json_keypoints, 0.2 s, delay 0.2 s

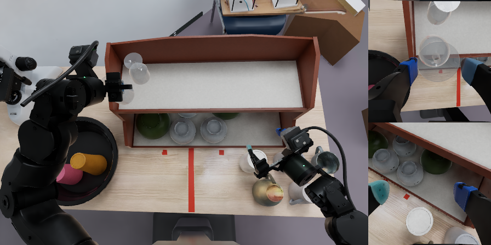R 273 -189 247, 70 39 -60, 48 -88 0, 87. L 385 208 366, 43 -8 -90, -2 -100 8, 52. Camera 150 -3 850, 28 5 -96, 0 -100 -6
{"right": {"points": [188.3, -235.7, 318.9, 246.7, -142.1, 247.6, 298.4, -235.6, 247.3]}, "left": {"points": [332.8, 217.1, 473.6, 383.9, 171.6, 368.6, 385.5, 243.8, 363.0]}}

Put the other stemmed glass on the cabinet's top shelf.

{"right": {"points": [188.4, -235.7, 318.8, 246.6, -141.8, 247.5, 298.7, -236.0, 247.3]}, "left": {"points": [374.2, 207.3, 451.8, 412.2, 187.2, 338.7, 412.7, 218.4, 337.6]}}
